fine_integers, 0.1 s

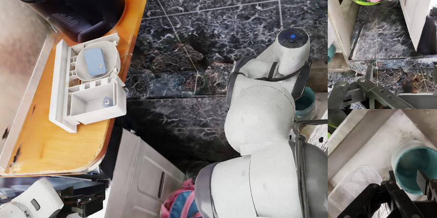R 686 -136 219, 6 10 -99, 72 -69 -3, 38. L 241 274 589, 46 1 -89, 1 100 2, 88. Camera 165 -197 1218, 39 41 -83, 17 -91 -37
68556,-13640,21942,-28210,-12047,-1543,3822,24080,27358,58929,166,26645,173,8779

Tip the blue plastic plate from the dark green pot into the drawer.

67566,-13623,22426,-28345,-11936,-1417,3773,24081,27358,58928,166,26645,174,8840
